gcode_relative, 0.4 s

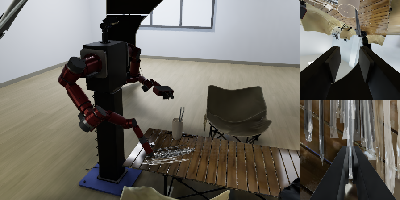R 421 -213 17, 35 25 -90, 59 -81 1, 4. L 425 218 286, 75 -63 -21, 61 78 -16, 31. Camera 952 -1674 976, -32 88 -34, 94 34 0

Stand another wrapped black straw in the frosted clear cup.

T1 G91 G1 X-0.8 Y-0.4 Z22.2 A0.8 B0.5 C-1.3 S3.4
T2 G91 G1 X0.0 Y0.0 Z0.0 A0.0 B0.0 C0.0 S29.3
